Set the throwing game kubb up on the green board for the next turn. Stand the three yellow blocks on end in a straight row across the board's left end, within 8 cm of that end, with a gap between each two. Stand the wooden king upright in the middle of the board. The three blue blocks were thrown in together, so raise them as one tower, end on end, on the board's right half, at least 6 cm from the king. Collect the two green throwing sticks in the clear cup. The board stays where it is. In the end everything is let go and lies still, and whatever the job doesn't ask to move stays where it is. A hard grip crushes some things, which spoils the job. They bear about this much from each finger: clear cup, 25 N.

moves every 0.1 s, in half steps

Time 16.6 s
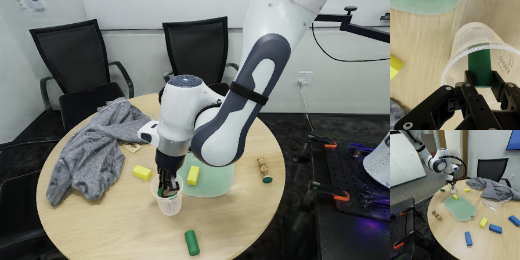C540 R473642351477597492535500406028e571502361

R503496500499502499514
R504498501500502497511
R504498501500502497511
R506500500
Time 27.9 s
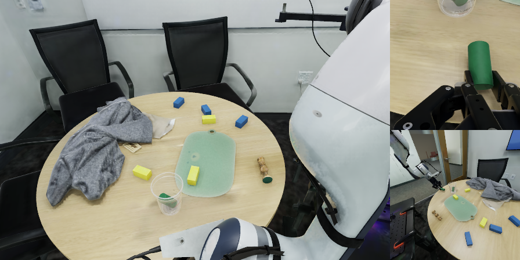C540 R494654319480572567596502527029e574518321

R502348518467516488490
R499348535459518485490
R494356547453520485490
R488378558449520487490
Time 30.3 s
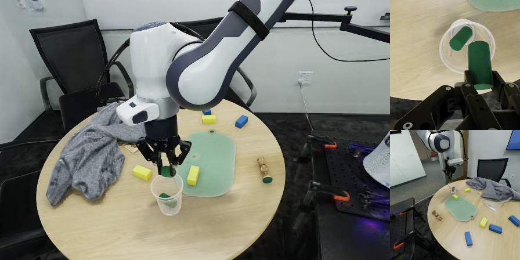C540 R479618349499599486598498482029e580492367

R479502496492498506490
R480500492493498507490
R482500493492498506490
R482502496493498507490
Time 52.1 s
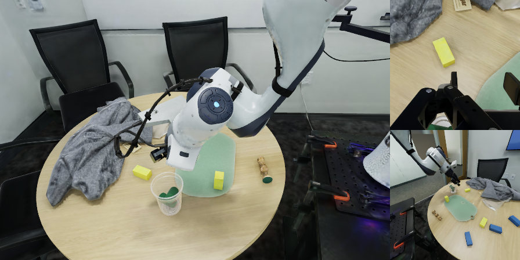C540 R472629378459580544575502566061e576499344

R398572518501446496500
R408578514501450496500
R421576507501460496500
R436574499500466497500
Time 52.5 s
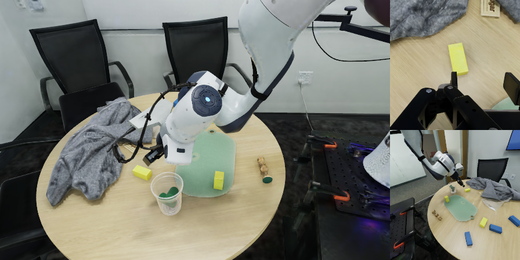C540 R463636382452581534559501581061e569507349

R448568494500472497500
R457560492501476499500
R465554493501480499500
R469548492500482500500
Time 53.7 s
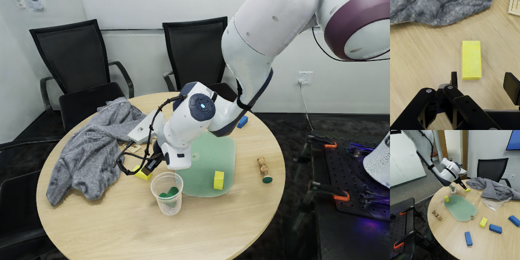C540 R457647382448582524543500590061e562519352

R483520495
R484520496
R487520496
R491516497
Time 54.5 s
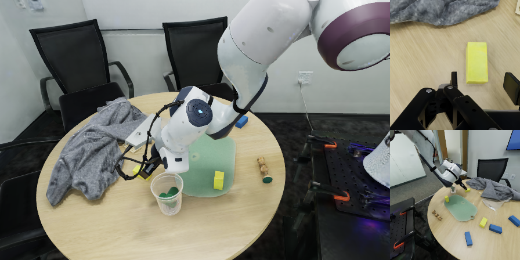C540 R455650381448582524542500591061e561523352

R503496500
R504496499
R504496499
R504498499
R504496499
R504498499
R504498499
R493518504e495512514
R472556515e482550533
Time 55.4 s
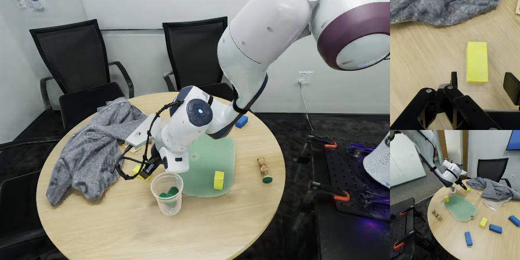C540 R455650381448582524542501591061e560524353

R464574520e477572544
R464568520e478568540
R471552516
R476530510
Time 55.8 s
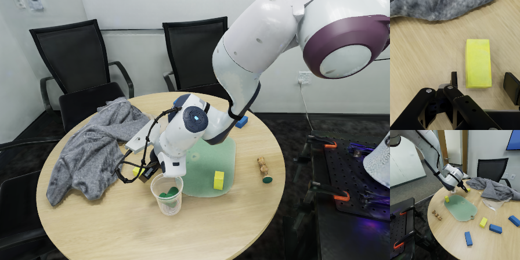C540 R453658383448582523543502590061e558529358

R479514505
R482508502
R486508503
R490510504
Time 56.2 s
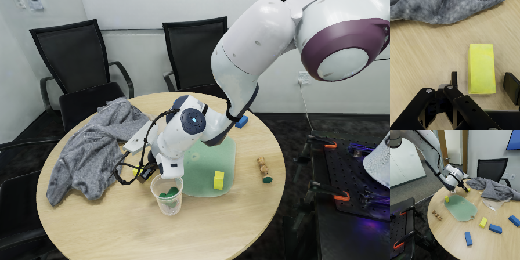C540 R451658383447582523542501591061e558531358

R494510506
R499508504
R500504503
hold
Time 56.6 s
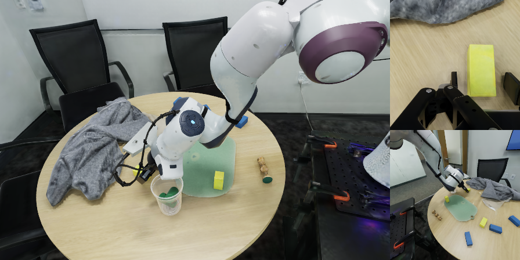C540 R450660384448582524542500591061e558532359

hold
hold
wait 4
R501498499500500500460
R501498499500500500460
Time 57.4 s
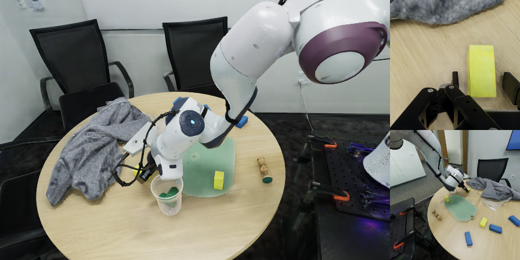C540 R450659384448582524542500591053e558532359

R501498499500500500460
R501498499500500500460
R501498499500500500463
R501498499500500500471
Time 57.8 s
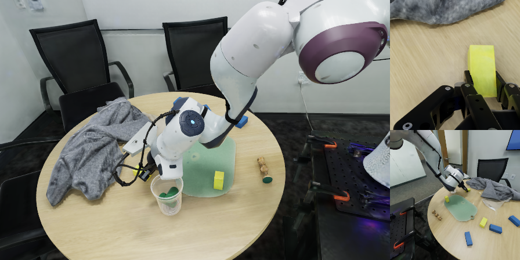C540 R450659384448582524542500591029e558531359

R504462499497506494472
R506426497496510490472
R523408497490520479490
R542400499484526471490
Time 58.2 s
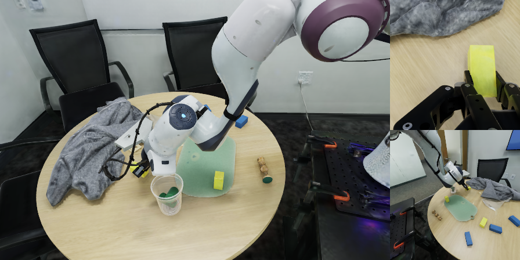C540 R448655383451583526547501588029e559527365

R561420495480530464490
R572442489478530462490
R573466485475530462490
R568480485474530464490
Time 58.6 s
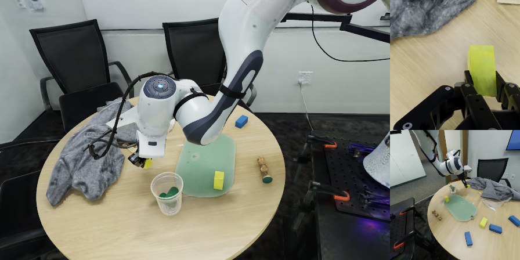C540 R455644383473594522564500577029e565515375

R559486488473532465490
R551486494473532468490
R542486497471534469490
R535484498471534472490
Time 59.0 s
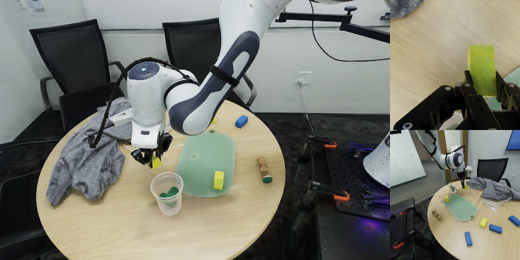C540 R463642381492599511576499565029e567514380

R530486498469534475490
R527490495467534476490
R524496495466534478490
R524500495463534478490
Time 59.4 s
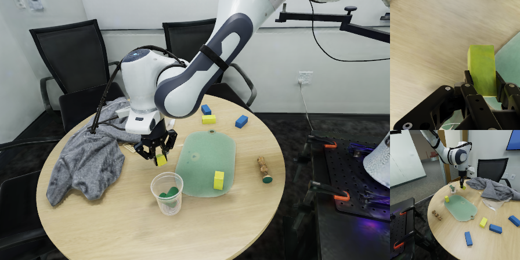C540 R468640380503600498585498552029e568514384

R521502495463536481490
R521502495462536482490
R521502495460536484490
R521502495460536484490
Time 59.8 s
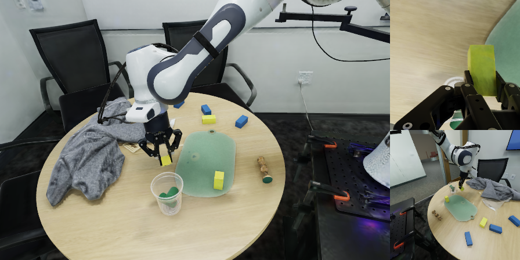C540 R473639378511596476594498534029e570516391

R523500494460536486490
R523500494459536488490
R525500494457536489490
R530502493459536491490
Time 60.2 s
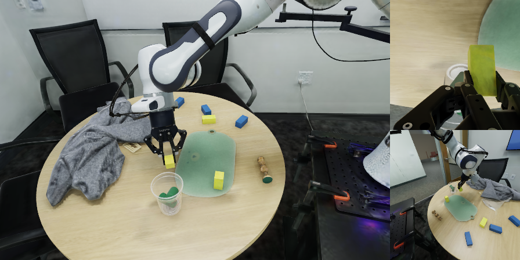C540 R476639377509589455599498517029e573519399

R534502491457536492490
R539504488457534495490
R539504488458534498490
R539506491458536501490
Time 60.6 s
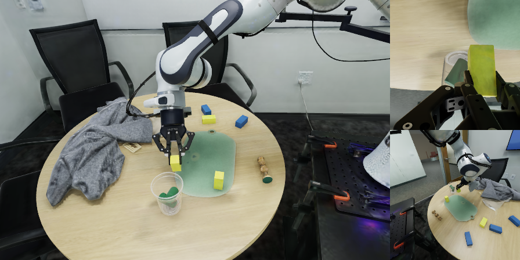C540 R481639376503576435600496500029e578521408

R537514491459536505490
R535522492459536508490
R527534493472526506490
R515542493485516504490
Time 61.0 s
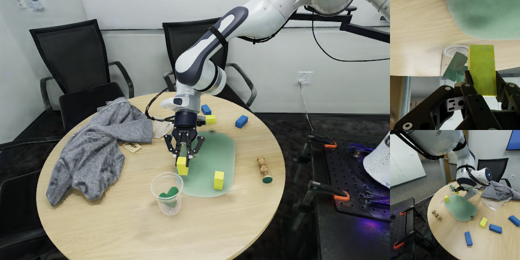C540 R486642375490563423599497484029e584524417

R504542493494508503490
R496536490
R494530494
R496528499
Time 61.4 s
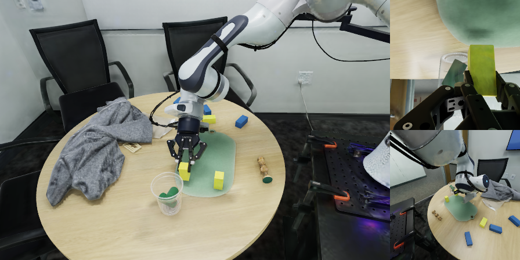C540 R487647374488561422598497482029e585528419

R494528503
R493530504
R494532506
R493530507
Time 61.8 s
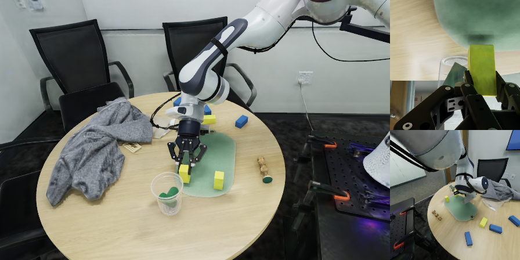C540 R487649373487561421598497482029e585530419

R493526507
R494522509
R494518509
R494516509
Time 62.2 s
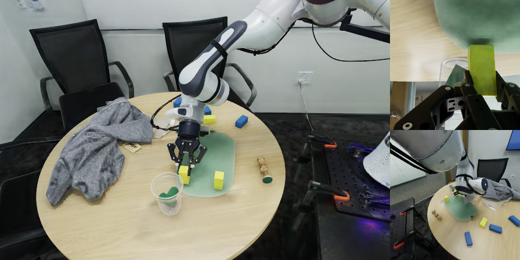C540 R487650373487560421598497481029e584531419

R497516509
R499514507
R501510504
R500504503
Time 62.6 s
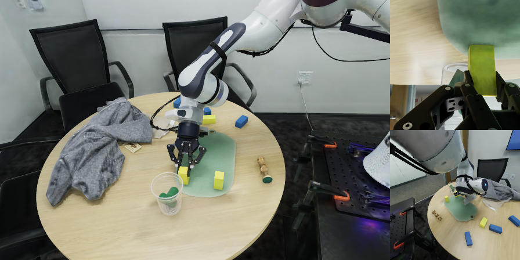C540 R486652374487562422598498482029e584532419

hold
hold
hold
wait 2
R503500500499500499531
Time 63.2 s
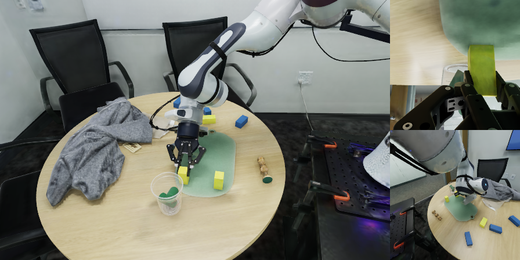C540 R486652374487562422598498482029e583532419

R503500500499500499531
R503500500499500499531
R503498500499500499523
R501498499499500499514
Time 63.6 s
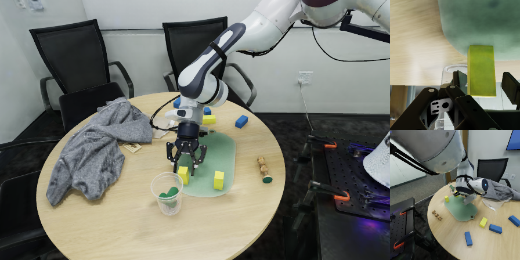C540 R486652374487562422598498482057e583532419

hold
hold
hold
hold
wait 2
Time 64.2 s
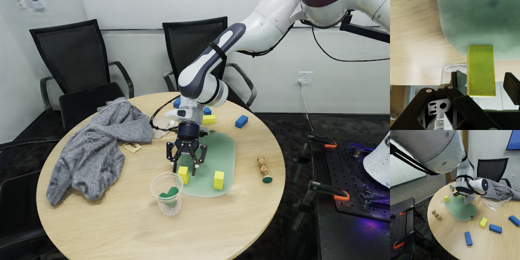C540 R486652374487562422598498482061e583532419

hold
hold
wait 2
R503456511
R503412523
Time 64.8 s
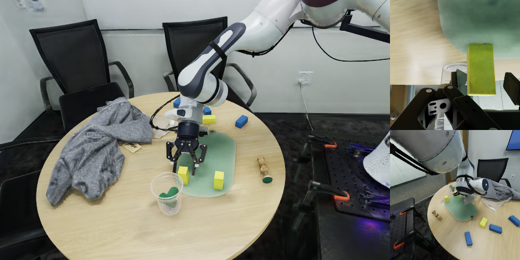C540 R486651374488561422598497482061e583532419

R517396528
R536394529503498500500
R571422522506496500500
R599450513506494500500
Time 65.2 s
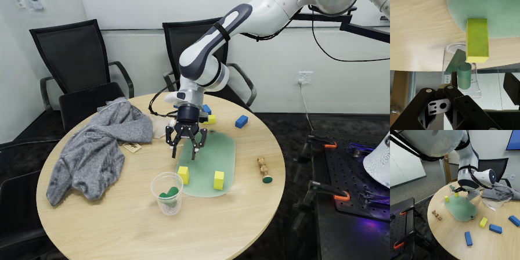C540 R488638380488561422598497482061e589523420

R617470505507492498500
R596482499506494500500
R598486500506492503500
R599488501507490504500
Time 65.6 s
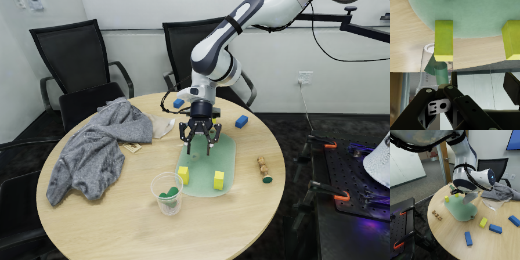C540 R500636381491562422599495484061e595516421

R610490504509490506500
R589490503509492506500
R592492506510492507500
R595494506513490507500
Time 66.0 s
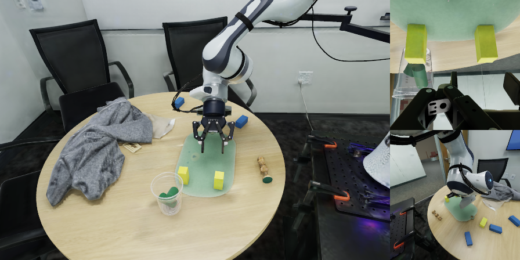C540 R512636383493562422599495488061e601511422

R606498506513490507500
R583498503511492505500
R588500504511492508500
R592504506511492508500
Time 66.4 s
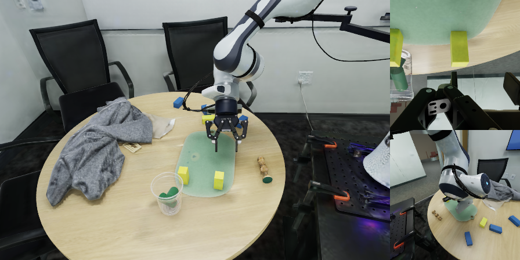C540 R523636384496564423600496491061e606507422

R605508507513490507500
R584506506511492505500
R588510507513492507500
R591514507513492507500
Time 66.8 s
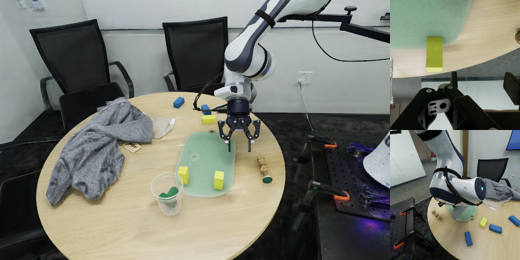C540 R533637385498565424600496494061e610504421

R603518508513492507500
R585516507510492507500
R581522509510494507500
R572526509510494507500
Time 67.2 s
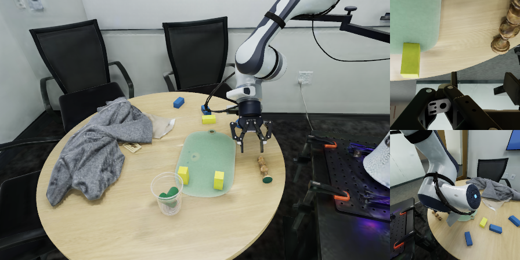C540 R544640386499566425600497497061e615501421

R568528508511494505500
R562526508511494505500
R555522506510494507500
R545516505510494507500
